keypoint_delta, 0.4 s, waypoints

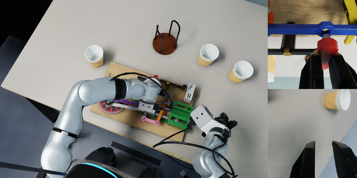R 275 772 175, 39 66 64, 55 -72 42, 19. L 73 855 319, 15 87 46, -95 -1 32, 10. Camera 944, 0 94 33, 100 0 0

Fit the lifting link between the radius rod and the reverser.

R500500500498503498502497502 L500505502510499497492499503
